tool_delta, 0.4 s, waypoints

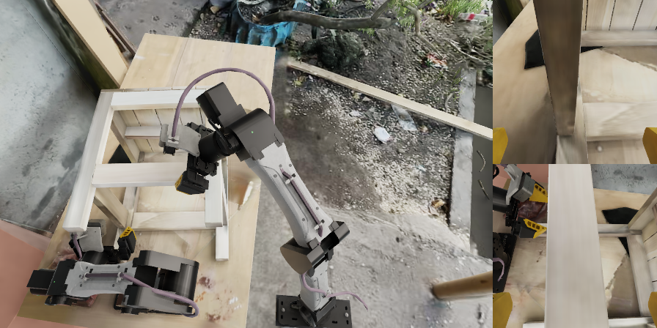R -138 589 343, -73 68 3, -1 -4 100, 94. L -367 816 261, 4 41 91, 100 -4 -3, 93. Camera 944, 1 86 50, 100 -1 0

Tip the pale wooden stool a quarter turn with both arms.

R502495488500502500501 L509494496502502503501
